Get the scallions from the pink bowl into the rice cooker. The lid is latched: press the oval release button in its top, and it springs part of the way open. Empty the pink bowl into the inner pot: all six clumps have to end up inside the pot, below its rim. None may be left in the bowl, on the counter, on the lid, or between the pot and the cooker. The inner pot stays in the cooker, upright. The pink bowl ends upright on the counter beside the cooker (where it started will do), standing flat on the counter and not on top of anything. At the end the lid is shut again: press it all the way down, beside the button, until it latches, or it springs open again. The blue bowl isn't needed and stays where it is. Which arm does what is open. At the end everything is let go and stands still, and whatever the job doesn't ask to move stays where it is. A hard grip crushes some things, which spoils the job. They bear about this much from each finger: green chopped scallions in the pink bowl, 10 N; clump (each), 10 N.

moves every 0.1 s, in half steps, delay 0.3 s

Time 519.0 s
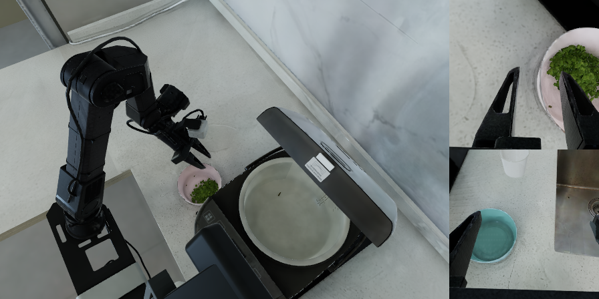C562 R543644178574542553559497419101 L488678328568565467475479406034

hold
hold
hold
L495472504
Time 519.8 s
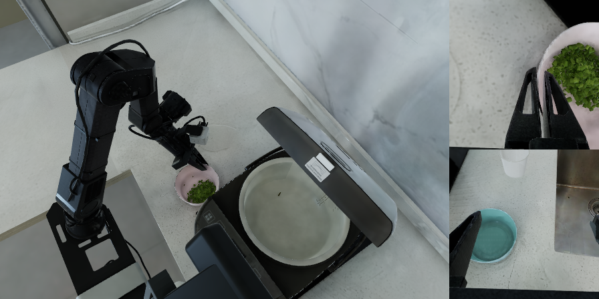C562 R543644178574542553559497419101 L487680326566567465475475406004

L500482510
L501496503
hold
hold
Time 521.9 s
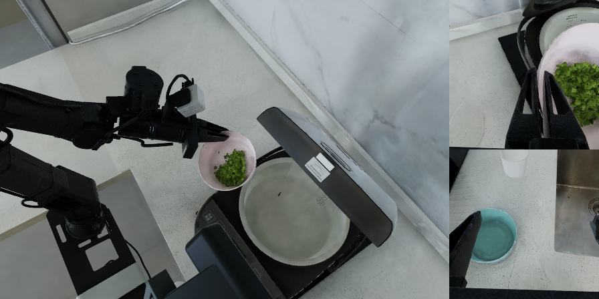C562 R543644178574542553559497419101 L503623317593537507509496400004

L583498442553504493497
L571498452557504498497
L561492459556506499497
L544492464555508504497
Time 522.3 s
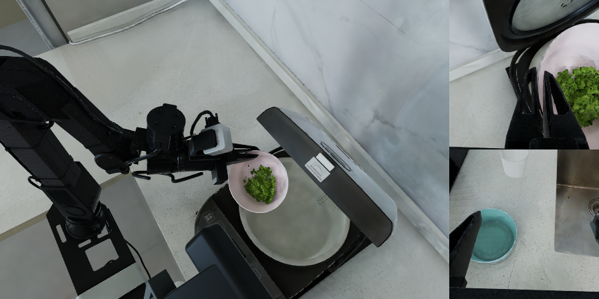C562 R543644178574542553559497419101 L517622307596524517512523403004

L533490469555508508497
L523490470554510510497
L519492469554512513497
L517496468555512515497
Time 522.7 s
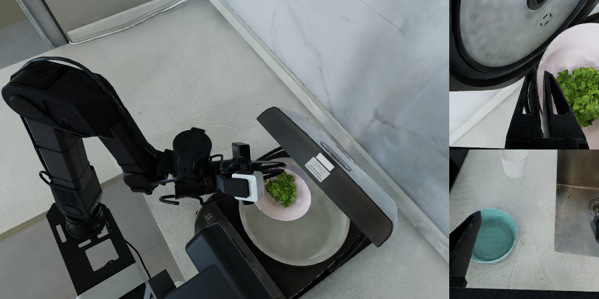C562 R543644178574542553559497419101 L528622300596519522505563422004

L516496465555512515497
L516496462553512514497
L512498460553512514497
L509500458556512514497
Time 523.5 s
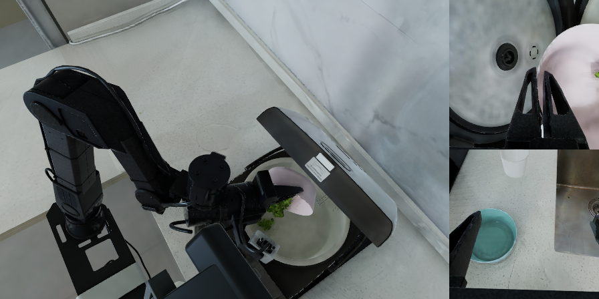C562 R543644178574542553559497419101 L533620287595521523479598496004

L497498472530508506497
L498498484515504503497
L500498493
hold
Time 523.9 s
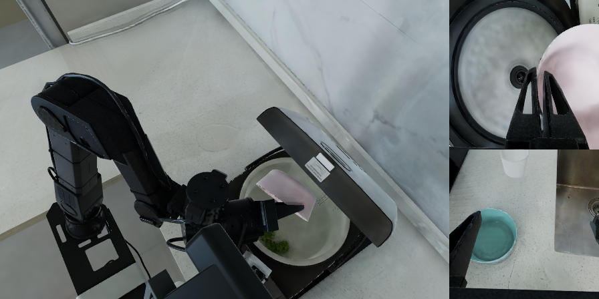C562 R543644178574542553559497419101 L532621280595522522472591532004

hold
L493492510486496495497
L487488520471494493497
L473480537450492488497
L464474550437490486497
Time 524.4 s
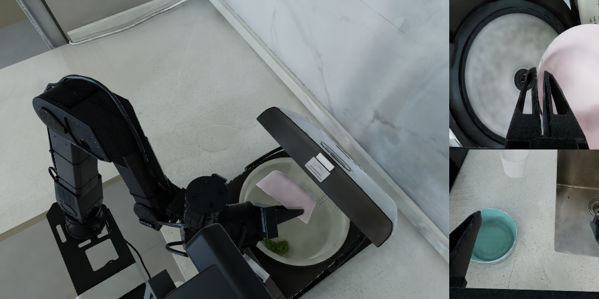C562 R543644178574542553559497419101 L532620279595522522472590534004

L457470560432488486497
L455470563428488485497
L451478568429488488497
L448484573431486492497
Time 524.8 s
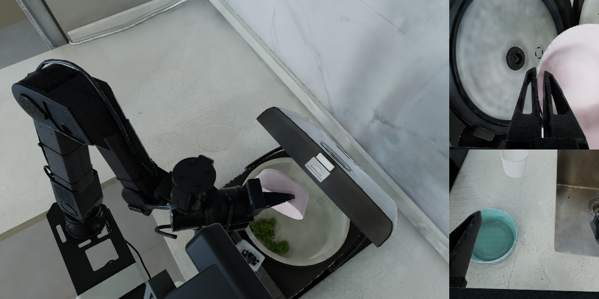C562 R543644178574542553559497419101 L527617286596521519479598495004

L438498584434486501497
L431508591437490508497
L433514592446490512497
L439514587455488513497
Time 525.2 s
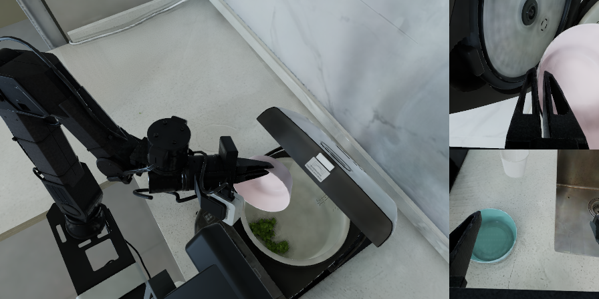C562 R543644178574542553559497419101 L518614298596524515488582444004

L448510576462488510497
L453510570466490508497
L456512565467490509497
L457516567468488512497
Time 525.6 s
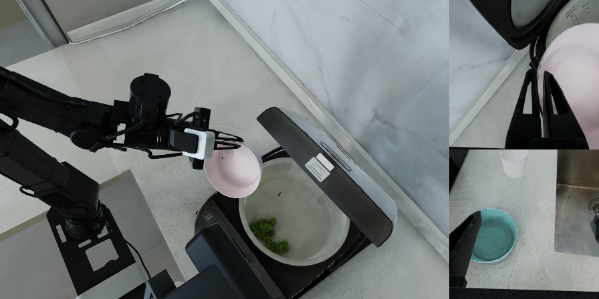C562 R543644178574542553559497419101 L506617312593536505484553417004

L455526566464490514497
L453538570460492516497
L451576566455492523497
L451602561455494527497
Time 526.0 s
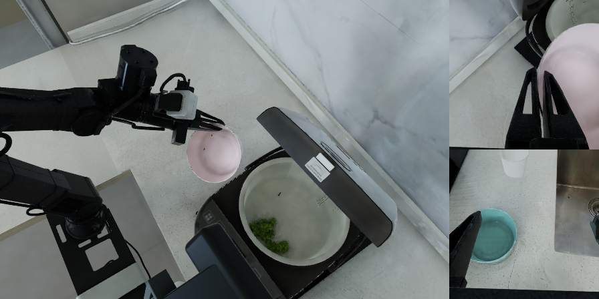C562 R543644178574542553559497419101 L498620322591542497483529406004

L465626534461500529497
L479632513469504528497
L488636489478510526497
L490638479480512525497
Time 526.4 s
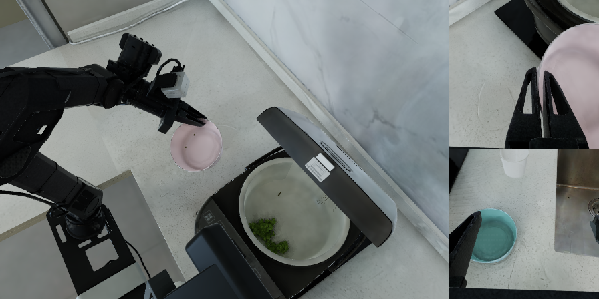C562 R543644178574542553559497419101 L489635333584553485482500402004

L493630478484512520497
L495622479484510516497
L497600483490506510497
L500582486494502506497
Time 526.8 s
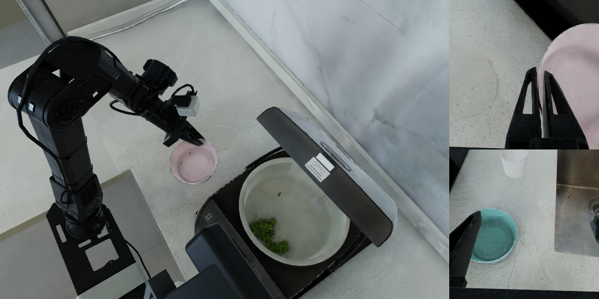C562 R543644178574542553559497419101 L486660333572563472477484404004

L500552490
L498536492
L499520494
L498508496
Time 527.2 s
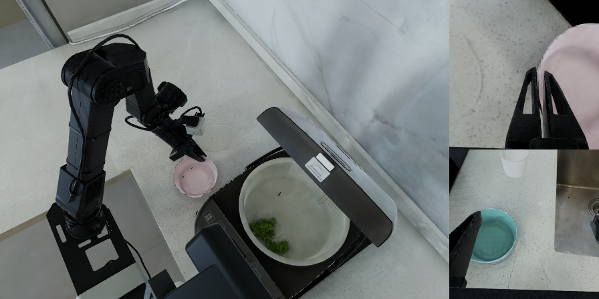C562 R543644178574542553559497419101 L486679331568566467475478406004

L497506498501500503527
L497506498501500503527
L498504496500500500519
L498504496
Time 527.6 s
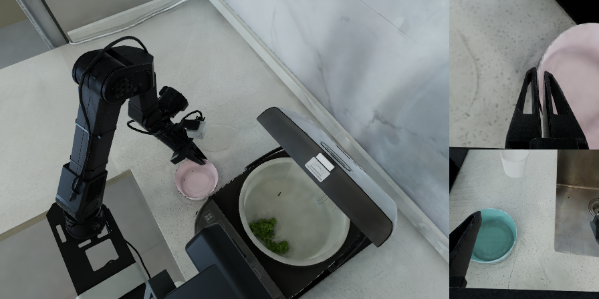C562 R543644178574542553559497419101 L487681330568565467475477406007

L498502496
hold
hold
hold
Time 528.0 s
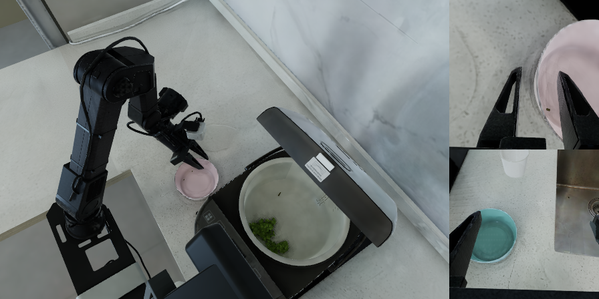C562 R543644178574542553559497419101 L486682330568566467475478406030

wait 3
L497470508
L494442513
L502398518504498493500
L509372516507496490500
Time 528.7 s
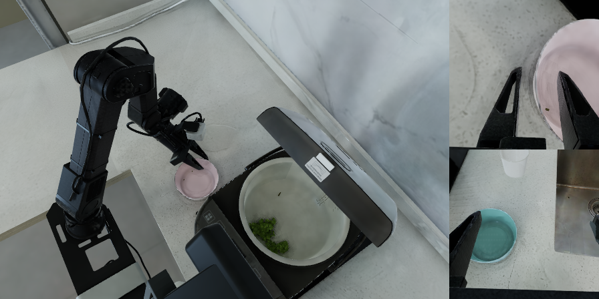C562 R543644178574542553559497419101 L486682329567566466475477406030

L516358508509494487500
L521356502513494485500
L521354497513494485500
L522354496511494483500
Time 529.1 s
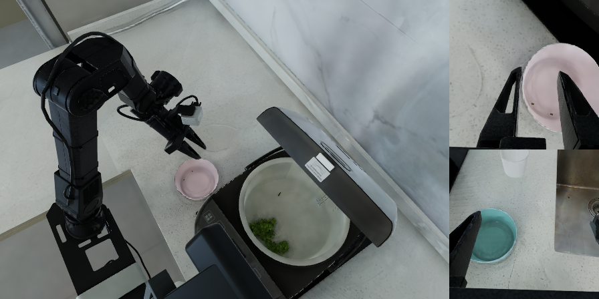C562 R543644178574542553559497419101 L486663331570564467476477406030

L522354496511494483500
L522354496511494483500
L522352496511494483500
L521354495513494485500
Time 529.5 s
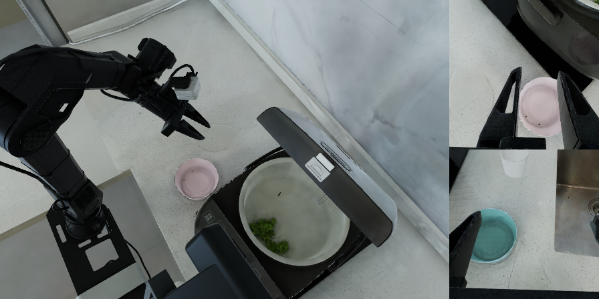C562 R543644178574542553559497419101 L490636330577558474478485404030

L523354491513494485500
L527354489511494483500
L546370478510496485500
L563388468509496487500
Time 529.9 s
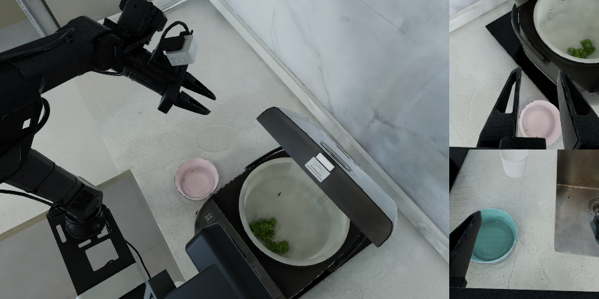C562 R543644178574542553559497419101 L494608328583552481482492402030

L576416455507502486500
L582438450505504489500
L601466440499504494500
L615476433497504493500
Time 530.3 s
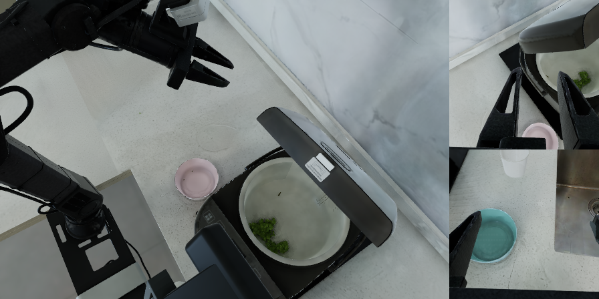C562 R543644178574542553559497419101 L504585325588546490489499401030

L604500433497506493500
L585522439498506496500
L541554453498502503500
L511574462500502507500
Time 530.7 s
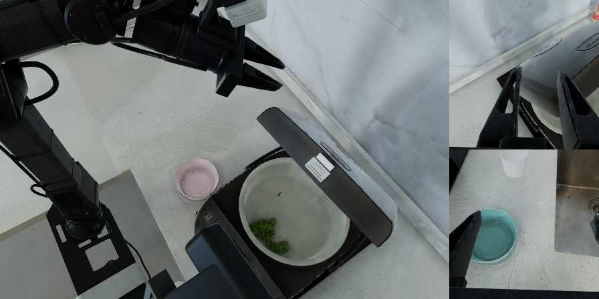C562 R543644178574542553559497419101 L523579315590542491490501400030

L470588458502502523500
L443584452503500531500
L429590445504502541500
L427596443504504544500
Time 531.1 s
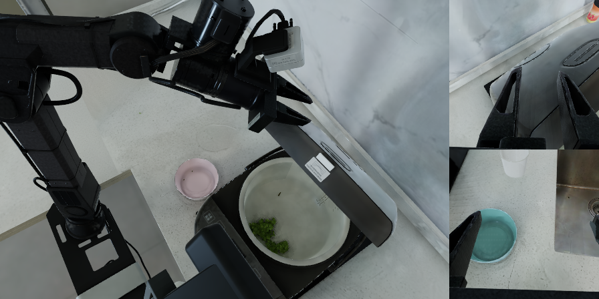C562 R543644178574542553559497419101 L531589307589544491489500401030

L435600449504504544500
L440606452505504547500
L450612459505504547500
L457620464506506545500
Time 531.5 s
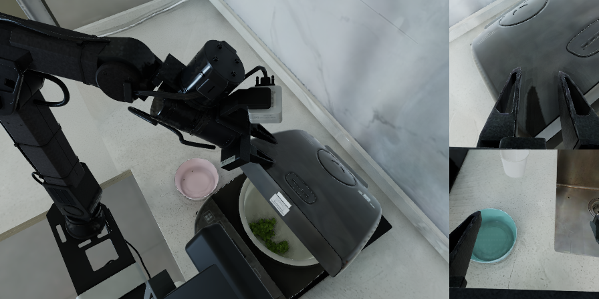C562 R543644178574542553559497419101 L518606298576565493491500400030

L465612474505504539500
L472600481505502535500
L482572490504500522500
L489552495502502511500
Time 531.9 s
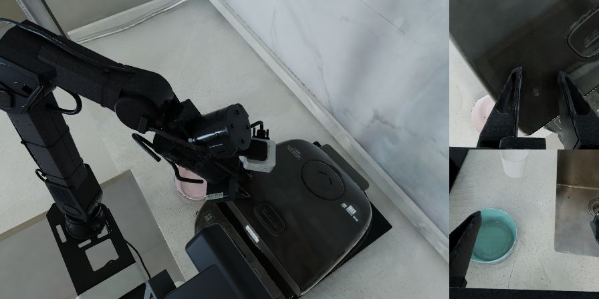C562 R543644178574542553559497419101 L510625290555583493490499401030

L492548497502502508500
L493548500502502508500
L493536500502500508500
L493526503503500507500
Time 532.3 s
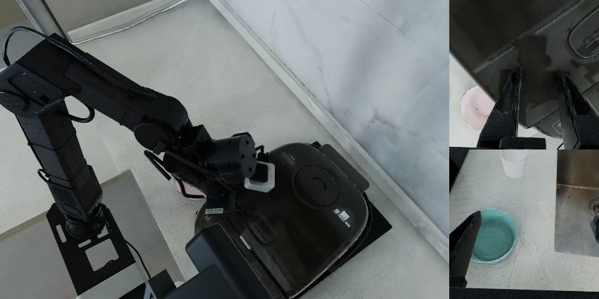C562 R543644178574542553559497419101 L508636288547588494490499401030

L494522501503500507500
L494522501503500507500
L494496501503500509500
L494470501503500509500
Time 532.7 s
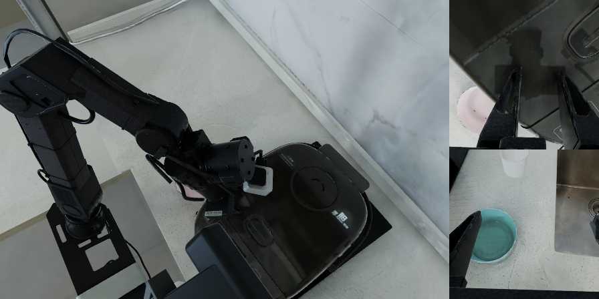C562 R543644178574542553559497419101 L507638288547588494489499401030

L482438519501500491530
L474412535497500472530
L465424544495500468518
L469450539496498473500
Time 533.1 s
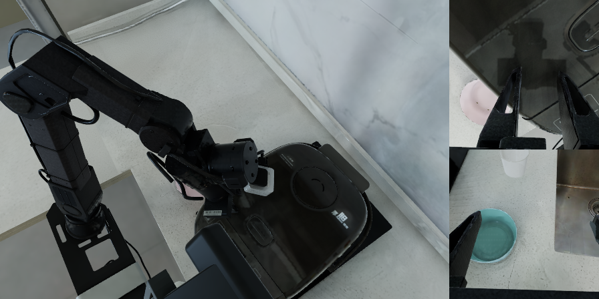C562 R543644178574542553559497419101 L506636289543590495489500401036

L480482523498498489500
L492496509
hold
hold
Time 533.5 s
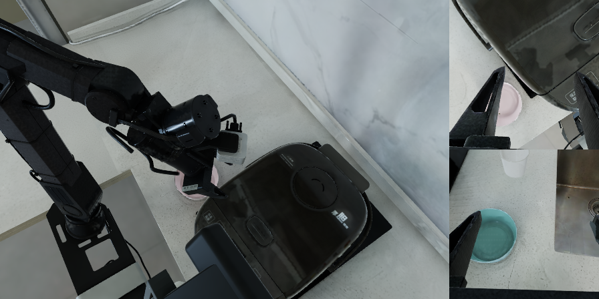C562 R543644178574542553559497419101 L501623295559580493489500401060

hold
hold
hold
hold
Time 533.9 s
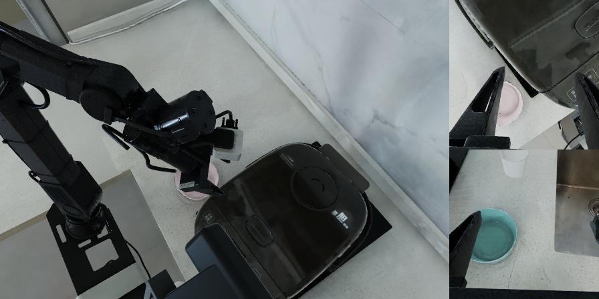C562 R543644178574542553559497419101 L500623296559580493489499401060

hold
hold
hold
hold
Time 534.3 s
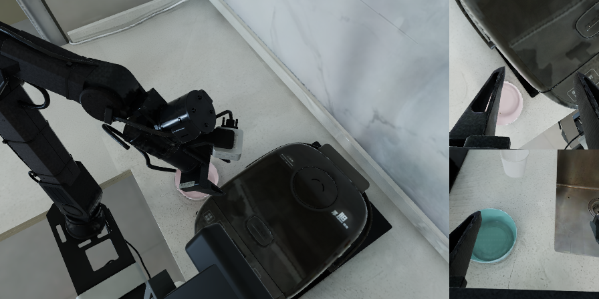C562 R543644178574542553559497419101 L500623296559580493489499401060

hold
hold
hold
hold
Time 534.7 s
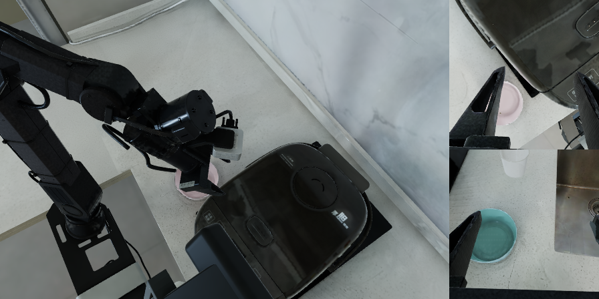C562 R543644178574542553559497419101 L500623296559580493489499401060

done
